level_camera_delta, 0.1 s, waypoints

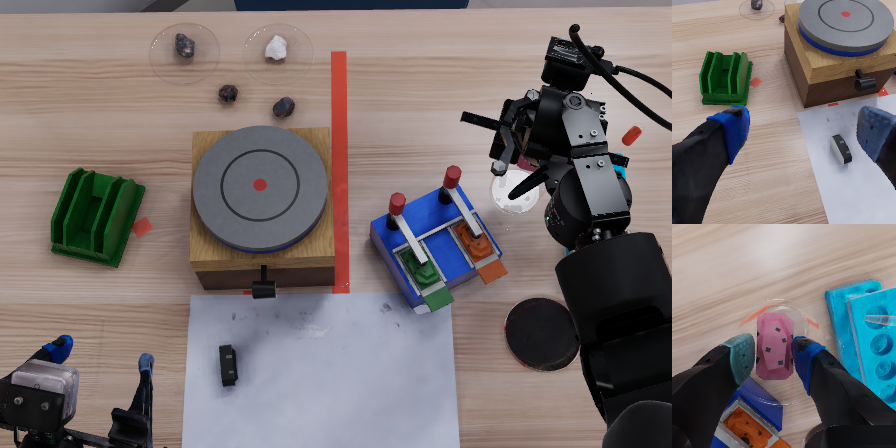R 216 798 403, 12 92 37, 95 0 -31, 24. L -202 712 158, 21 38 90, 97 -1 -22, 66. Camera 901, 0 93 36, 100 0 0

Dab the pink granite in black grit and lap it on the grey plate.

R500522497498500500476 L499500500500500500500
